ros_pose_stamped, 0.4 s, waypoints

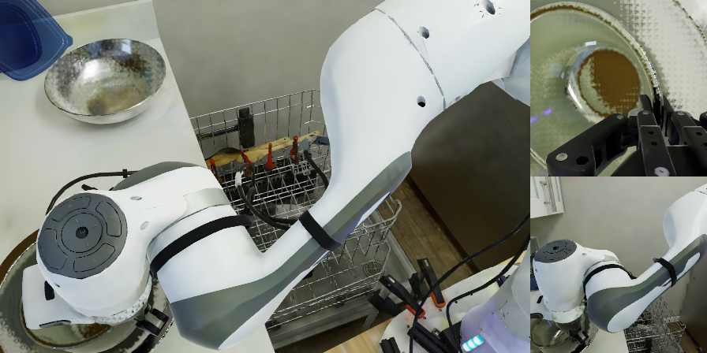R 586 -234 108, 6 -26 -96, -59 77 -24, 12. Camera 521 89 759, -27 -56 -79, -90 43 0
pose: {position: {x: 0.5858, y: -0.2339, z: 0.1081}, orientation: {x: 0.312, y: -0.941, z: 0.134, w: 0.013}}
gripper: {position: 0.0124}

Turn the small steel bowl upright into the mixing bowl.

pose: {position: {x: 0.5875, y: -0.2319, z: 0.1065}, orientation: {x: 0.312, y: -0.941, z: 0.134, w: 0.013}}
gripper: {position: 0.0001}
